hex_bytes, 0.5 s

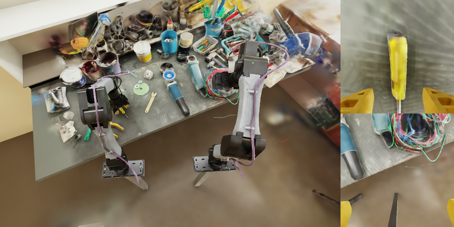R 238 617 480, -4 90 44, 100 2 4, 93. L -304 894 522, 1 100 -3, 77 1 64, 45. Camera 925, -2 88 48, 100 2 0

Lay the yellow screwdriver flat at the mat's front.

8008008008008008000007FD7FF86980080080087D
